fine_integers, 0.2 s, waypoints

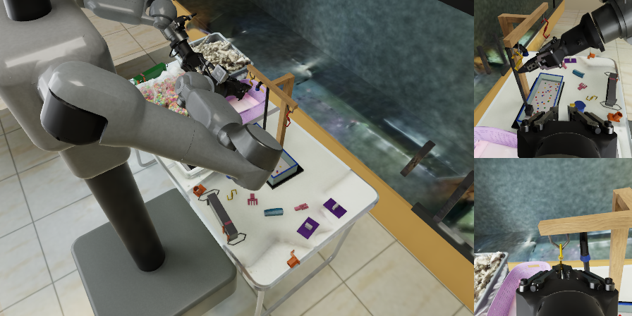R 554 65 294, 83 24 -50, 16 -97 -20, 5. L 430 149 301, 18 -74 -65, -97 -23 0, 18. Camera -15 -706 1059, 35 53 -77, 83 -55 0
55364,6494,29375,-25194,-635,-14094,456,43024,14893,30091,19288,-15215,8948,1798

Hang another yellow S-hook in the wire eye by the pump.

55312,6417,29284,-25260,-671,-14066,1467,43022,14877,30103,19286,-15220,8942,1872
